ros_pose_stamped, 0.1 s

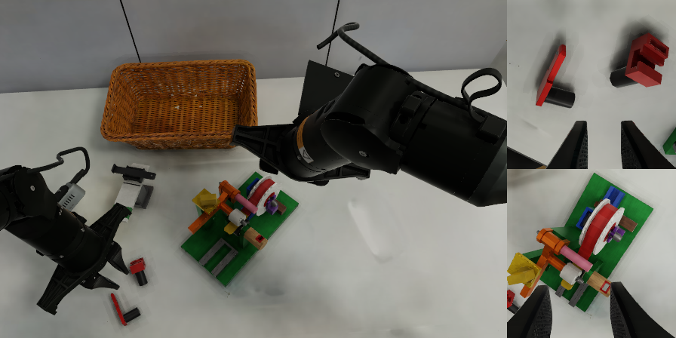R 273 -47 241, 39 21 -90, -19 -94 -30, 33. L 195 210 81, -13 -26 -96, 82 -56 4, 19. Camera -1 15 684, 52 -4 -85, -9 -100 0
right_pose: {position: {x: 0.2730, y: -0.0469, z: 0.2414}, orientation: {x: -0.967, y: 0.124, z: -0.183, w: 0.129}}
right_gripper: {position: 0.0329}
left_pose: {position: {x: 0.1955, y: 0.2096, z: 0.0814}, orientation: {x: 0.876, y: 0.459, z: -0.119, w: 0.086}}
left_gripper: {position: 0.0185}

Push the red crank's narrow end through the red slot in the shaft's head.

right_pose: {position: {x: 0.2725, y: -0.0470, z: 0.2418}, orientation: {x: -0.967, y: 0.121, z: -0.184, w: 0.130}}
right_gripper: {position: 0.0319}
left_pose: {position: {x: 0.1882, y: 0.2169, z: 0.0765}, orientation: {x: 0.923, y: 0.376, z: -0.071, w: 0.046}}
left_gripper: {position: 0.0180}
